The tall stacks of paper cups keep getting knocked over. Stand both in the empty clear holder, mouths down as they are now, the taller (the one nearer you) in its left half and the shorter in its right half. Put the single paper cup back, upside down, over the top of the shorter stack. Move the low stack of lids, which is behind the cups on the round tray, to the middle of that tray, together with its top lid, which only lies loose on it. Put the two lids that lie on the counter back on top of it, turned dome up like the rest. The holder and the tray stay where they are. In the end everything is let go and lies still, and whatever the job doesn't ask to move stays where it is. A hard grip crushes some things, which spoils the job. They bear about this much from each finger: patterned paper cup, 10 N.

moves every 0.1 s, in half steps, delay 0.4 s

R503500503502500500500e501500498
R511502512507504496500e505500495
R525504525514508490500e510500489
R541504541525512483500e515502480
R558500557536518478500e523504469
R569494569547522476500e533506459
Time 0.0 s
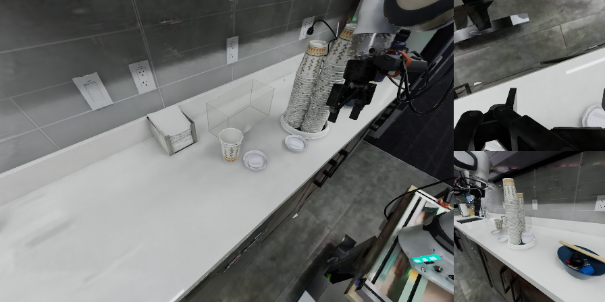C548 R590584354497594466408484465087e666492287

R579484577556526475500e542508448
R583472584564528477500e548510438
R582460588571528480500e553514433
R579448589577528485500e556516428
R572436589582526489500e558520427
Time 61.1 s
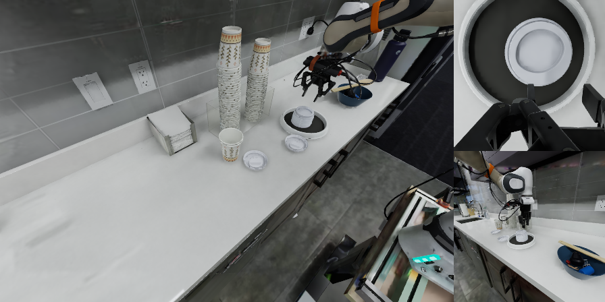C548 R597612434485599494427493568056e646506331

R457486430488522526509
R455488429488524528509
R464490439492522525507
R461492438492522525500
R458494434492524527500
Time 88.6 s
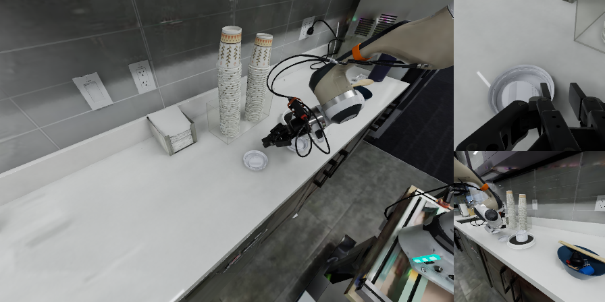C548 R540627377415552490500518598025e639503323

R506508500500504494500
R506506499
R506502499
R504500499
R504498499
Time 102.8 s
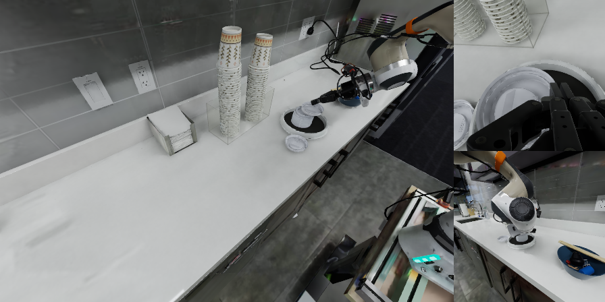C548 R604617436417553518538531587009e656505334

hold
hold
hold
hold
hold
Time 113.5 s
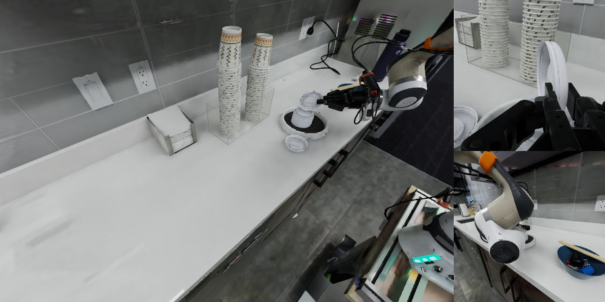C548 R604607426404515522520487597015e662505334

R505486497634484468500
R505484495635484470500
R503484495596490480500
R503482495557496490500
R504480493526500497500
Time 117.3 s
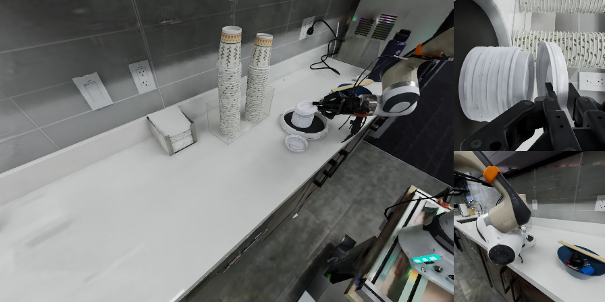C548 R600614424404517524483402505015e660507336

R499508511
R498506507
R499504504
hold
hold
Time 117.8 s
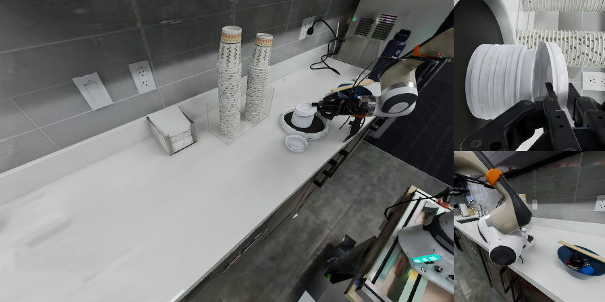C548 R600616425405519524482402505015e660508337

hold
hold
hold
hold
hold
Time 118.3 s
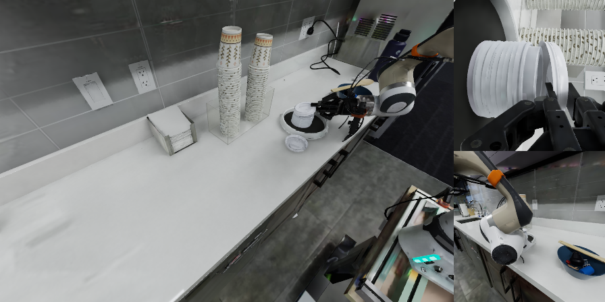C548 R600617426405519524481402505015e660508338

R500498498500500500505
R500498498500500500505
R500498498500500500505
hold
hold
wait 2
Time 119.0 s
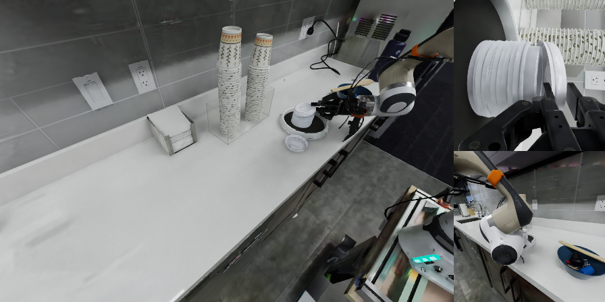C548 R600617426405519524481402505020e660508338

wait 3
R507498496
R515498494
R523498492
R531498490
R543490483499500496500
R554480478498498492500
R544458476495496479500
R528440479489496466500
R496434484486498454500
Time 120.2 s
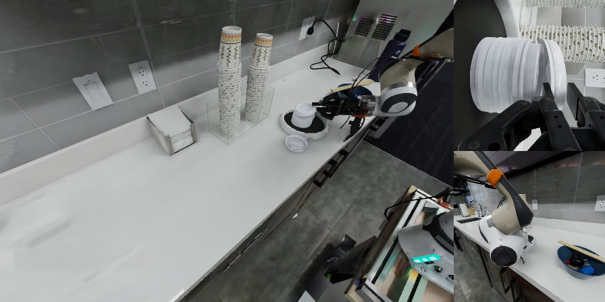C548 R602617426405520525481402505020e660508337

R472436487485498450500
R444452490485500448486
R430472491482500447486
R425490496482500447489
R425498507483500449500
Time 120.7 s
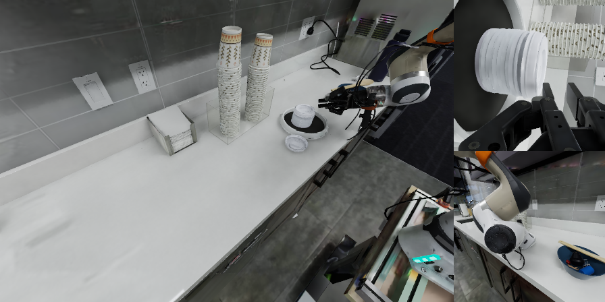C548 R607611427409535524466406508020e661503329

R430502516485502448493
R434506523485502448493
R439512526485502448495
R441520527485504450500
R448532530485504450500
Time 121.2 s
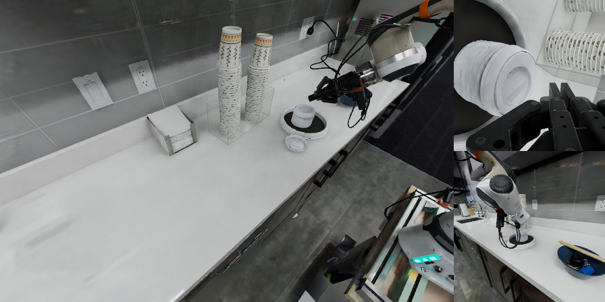C548 R593606426426565519437424515005e655498318

R450538531485506448500
R455542534485506448500
R459544535485506448500
R468552529484504453500
R480556528485504456500
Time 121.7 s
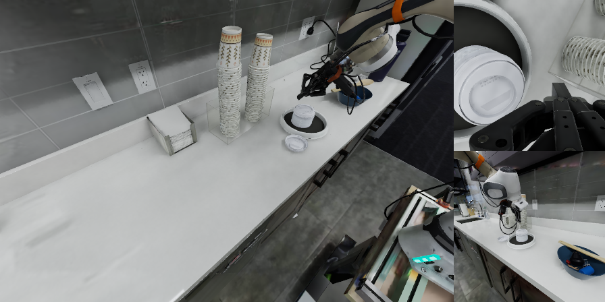C548 R581606426450586512416449519000e649499319

R494546524490504468500
R505546521492504477500
R515544517494502485500
R521542511495502487500
R520534507495502489500
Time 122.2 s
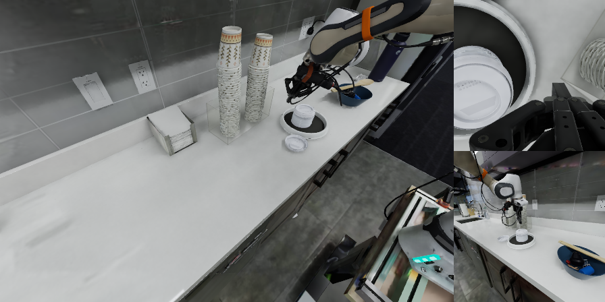C548 R573612429475597507406474522000e641504327

R518530506496502491500
R516526506496502493500
R517528508498502492500
R517530508498502492500
R517532508498502492500
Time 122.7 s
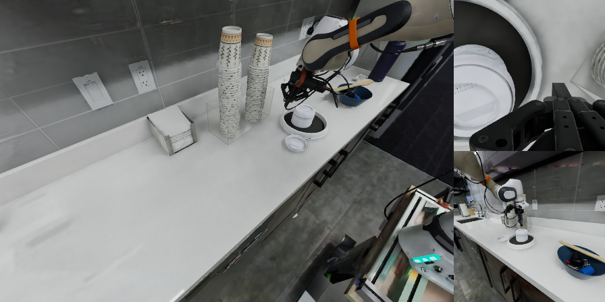C548 R572618430480598505405479523000e638508331

R515528509499502494500
R515522511500502494500
R513516511
R513514509
R513512509
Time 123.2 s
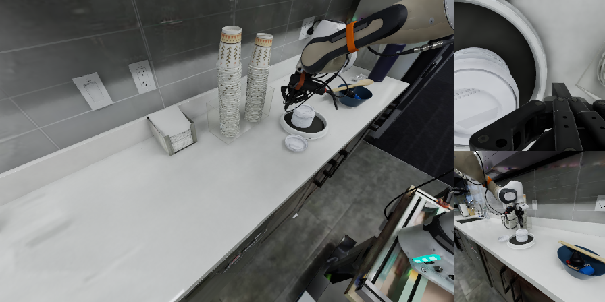C548 R573621430481598504405480524000e637508332

R513512509
R512512507
R508510506
R501504504
R497500503
R496498501
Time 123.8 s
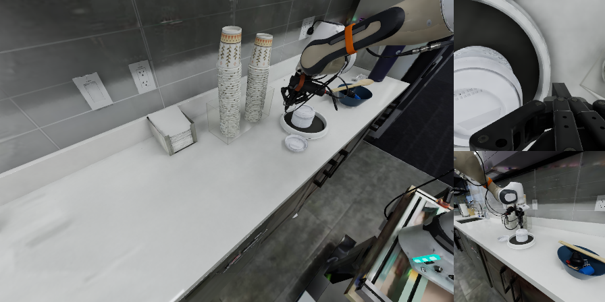C548 R574623430482598504405481524000e637509332

hold
hold
hold
hold
hold
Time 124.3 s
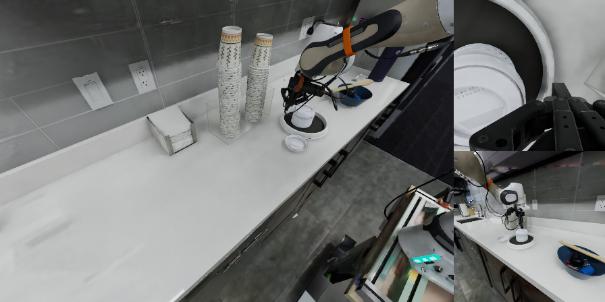C548 R575624431483598505405483524000e637509333

hold
R511500503
R523500509
R533500514
R539500517
R538498513
R537498507
R530496496499494502500
R524494490499494502500
R522492482497494503500
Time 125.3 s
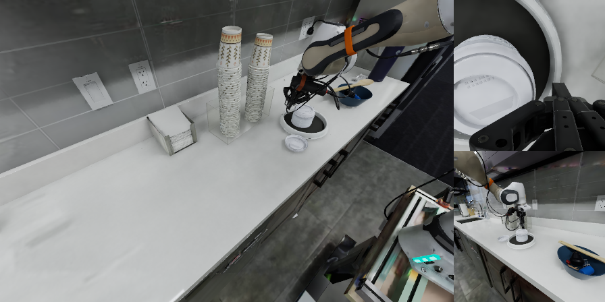C548 R579623433484599505405483526000e637509333

R523488476497494503500
R518488475497496503500
R514488476
R507462478
R501440481497496503500
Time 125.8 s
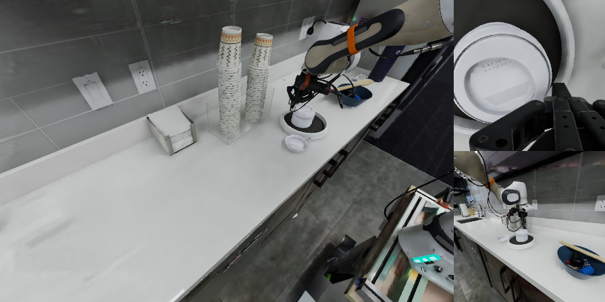C548 R583624436484599506405483526000e639509334

R496408476493500506500
R492384469490506511500
R495406448484518519514
R500436426480528526506
R506472410475534531500
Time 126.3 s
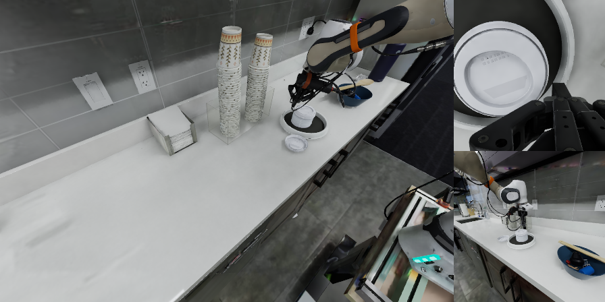C548 R583621435484598506405483526000e640508332

R509494399473538534495
R510500392473540534506
R508498395476542535506
R507494397478542535500
R507494399478542535500
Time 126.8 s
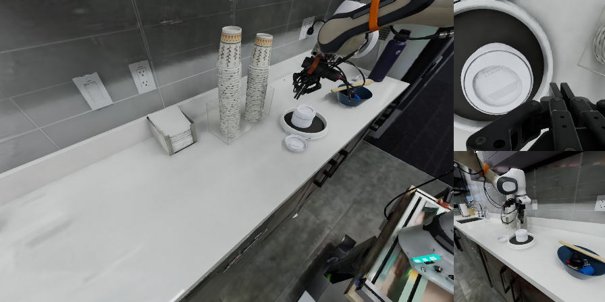C548 R582608430474596501412475540006e644503326

R509492399480544534506
R510494401480544534506
R510494402480544534500
R512494402482542534500
R515494405484542533507
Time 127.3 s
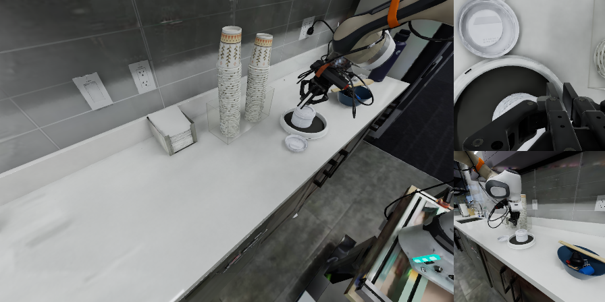C548 R583610415455589494430469564013e649499319

R515496405484542533507
R517500407483542531506
R517506407485542531500
R518516409485542531500
R516524409485542531500
